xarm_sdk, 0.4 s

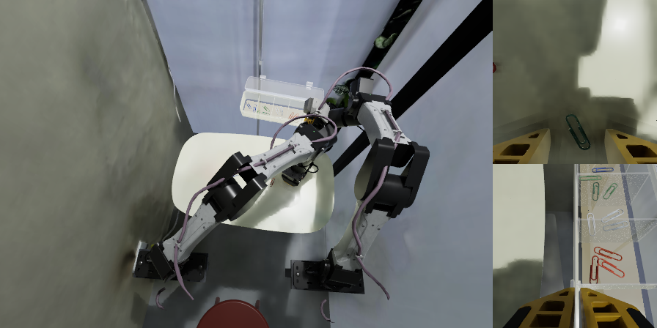R 470 -164 93, 24 70 -67, 97 -15 18, 2. L 311 -133 13, -1 0 -100, 87 -49 -1, 36. Camera 8 16 817, 38 2 -92, 7 -100 1
right.set_servo_cartesian([470.0, -163.9, 92.8, 164.7, -45.7, 92.3])
right.set_gripper_position(21)
left.set_servo_cartesian([311.0, -133.0, 12.9, -179.3, 0.2, 60.9])
left.set_gripper_position(329)

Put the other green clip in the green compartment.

right.set_servo_cartesian([470.0, -163.8, 92.9, 164.7, -45.7, 92.4])
right.set_gripper_position(0)
left.set_servo_cartesian([308.2, -130.9, 8.9, -178.9, 0.2, 60.9])
left.set_gripper_position(33)
